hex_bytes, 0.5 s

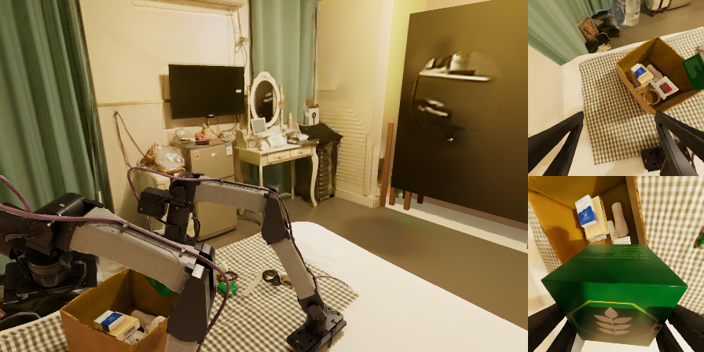R -259 518 743, -23 97 -9, 68 23 70, 76. L -414 410 530, -40 76 51, 86 13 49, 89. Camera 772, 0 32 95, 100 0 0

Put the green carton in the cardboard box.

80655293F92C861609377800800800800800800000
